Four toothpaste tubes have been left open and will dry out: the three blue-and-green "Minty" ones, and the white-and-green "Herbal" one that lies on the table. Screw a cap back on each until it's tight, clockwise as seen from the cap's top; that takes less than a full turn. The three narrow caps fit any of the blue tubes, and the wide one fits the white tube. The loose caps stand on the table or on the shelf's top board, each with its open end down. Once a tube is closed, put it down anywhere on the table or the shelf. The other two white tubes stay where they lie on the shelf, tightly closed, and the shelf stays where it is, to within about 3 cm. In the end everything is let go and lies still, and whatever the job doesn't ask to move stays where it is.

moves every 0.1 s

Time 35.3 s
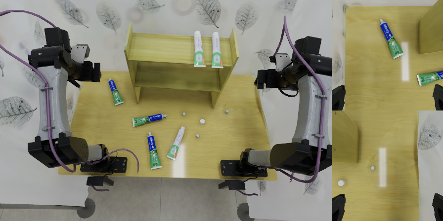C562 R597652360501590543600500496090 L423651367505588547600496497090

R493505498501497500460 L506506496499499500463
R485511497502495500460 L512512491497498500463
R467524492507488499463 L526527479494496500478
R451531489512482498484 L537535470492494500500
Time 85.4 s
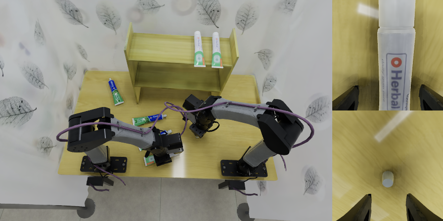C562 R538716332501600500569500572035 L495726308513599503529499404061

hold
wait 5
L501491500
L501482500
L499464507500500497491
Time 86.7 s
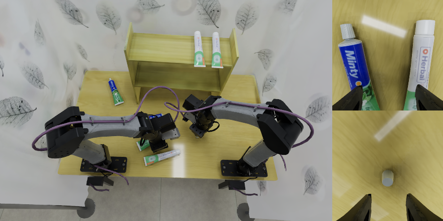C562 R538716332501600499569500573035 L491712322524597506533498406053

L476505565503509486500
L486504562505513481500
L493500564508515477500
L497503557509515478500
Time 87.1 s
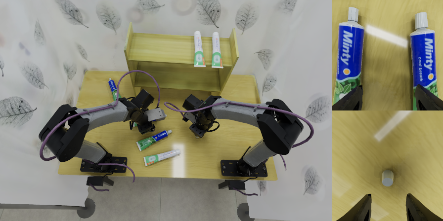C562 R538716332501600499569500573035 L480715344536593509534496406053

L501504548508514480500
L507501531507513484500
L510498521506511487500
L512493513506509490500
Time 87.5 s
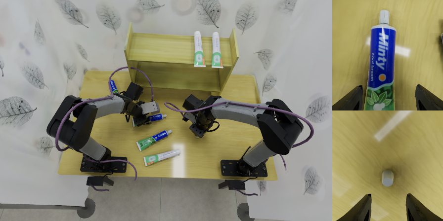C562 R538716332501600500569500573035 L477718352546588509526496404053

L512492509504507492500
L511492507503505493500
L509493507503503494500
L508494507502502495500
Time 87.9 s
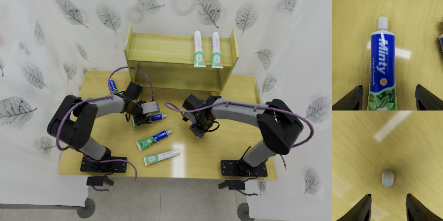C562 R538716332501600500569500573035 L478717353548587509523497403053

L508494507502502495500
L507495506502501496500
L505496504501501497500
L502498502
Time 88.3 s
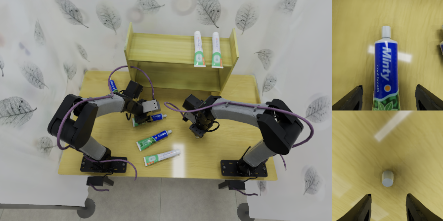C562 R538716332501600500569500573035 L480716355552585509521498402053

hold
hold
hold
hold
R500506499 L503506501
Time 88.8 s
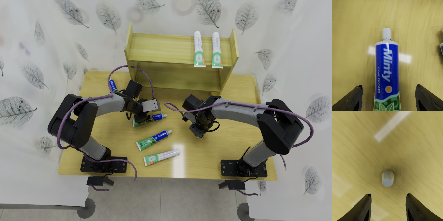C562 R538716332501600500569500572035 L480716355552585509521498402053

R500512499 L507512503
R501520498 L511518504500501500500
R503527495 L514521506
R504527494 L514519505
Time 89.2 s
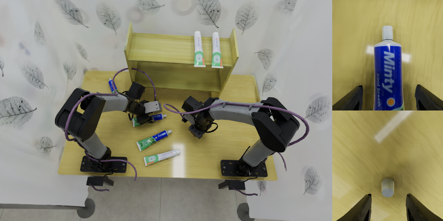C562 R537721333501600500569500572035 L482722356552585507520496402053

R503525496 L512516505
R501517498 L508511505
R502513498 L506508503
R503508497 L503506500
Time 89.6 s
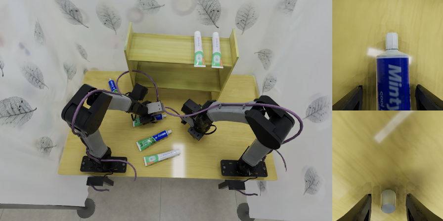C562 R537725333500600500569500572035 L485725357553584508519498402053

R504506496 L501504499
R505506495 L499504498
R506505494 L498505497
R507505493 L498505496
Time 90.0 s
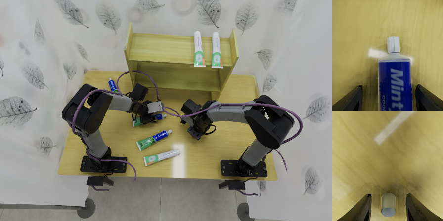C562 R536726333499600501569500572035 L486725358554584509519498402053

R507505493 L498505496
R506504494 L498505496
R503502497 L497504496
L497504497
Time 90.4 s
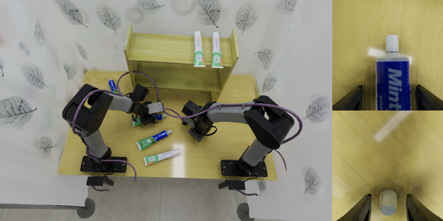C562 R538727332501600500569500572035 L486726357553584509520498402053

L498502498
hold
hold
hold
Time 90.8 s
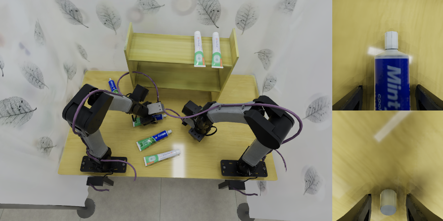C562 R538727332501600500569500572035 L485726357552585509521498402053

R500500500500500500474 L500499500500500500460
R500500500500500500474 L500499500500500500460
R500500500500500500486 L500499500500501500478
R500500500500500500494 L500499500500500500481
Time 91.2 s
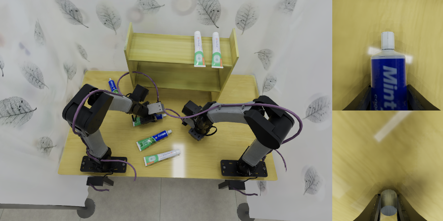C562 R538727332501600500569500572016 L485726357552585509521498402034

R500498500500500500494 L500498500500500500481
R500497500500500500494 L500497500500500500481
R500488500 L499492500
R500479500 L498487499
R495470503509488504490 L497476497505505498490
R488462509518476509490 L497466496511510495490
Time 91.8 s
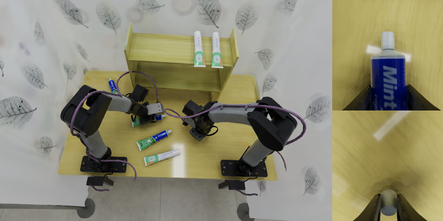C562 R538723331500600502566499575016 L484724356552585508519498402034

R482463513526465512504 L498462493521520489490
R483471514530459512500 L499464488527528485490
R480480517533456511490 L500470486528530484490
R475482521535454511490 L505471490529530483490
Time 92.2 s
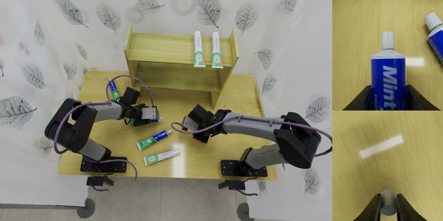C562 R535716331483596523534484593016 L481718350561578512499516401034

R468479525538453512504 L509471496525524484490
R463475526541452513500 L510473501521519486490
R460471525543452513490 L510477503516513489490
R458467524544451513490 L509481504511509491490
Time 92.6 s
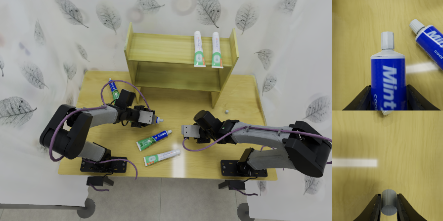C562 R530716334461584539493456589016 L482714349569571513486531406034

R457464522545452514504 L507484504508506493490
R457462521546452515500 L506486505507504494490
R458460518548453516490 L506486505506503494490
R457459515550454517490 L506486505506503494490
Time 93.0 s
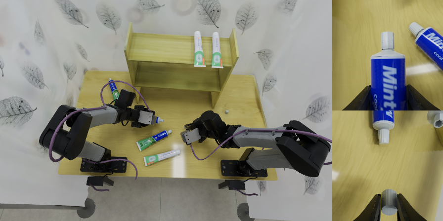C562 R523714338436565541465428559016 L483713349571569513484534407034

R455458512552455517504 L505488505505502495490
R453455511554456517500 L503492503503502497490
R453456511549463516490 L502496502
R455458511544469516490
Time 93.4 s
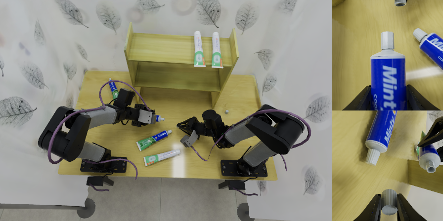C562 R513713340417546531456411515016 L484711350573566514483537409034

R460460512533479514504
R465464514524487513500
R477469510517493511490
R485476506511496508490
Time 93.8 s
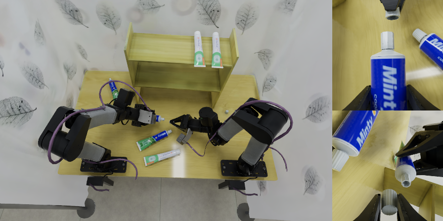C562 R505709343410534528463408494016 L484711350574566514483538409034

R491482504508497506504
R492483504506498505490
R493483504506498505494
R493484504506498505494 L499502499
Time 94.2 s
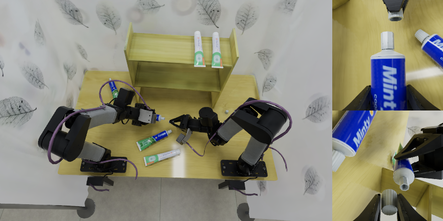C562 R505708343410533528464407491016 L484710350574566514483538409034

R493485504505499505494 L499502499
R495488503504499504490 L499502499
R497493502502499502490 L499502499
R499498500501500501504
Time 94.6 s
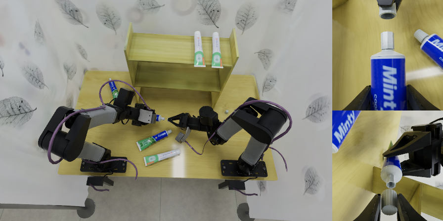C562 R503704344408528528467406487016 L484710350574566514483538409034

hold
R501501500500501500490
R501502500
R502503500499501499504
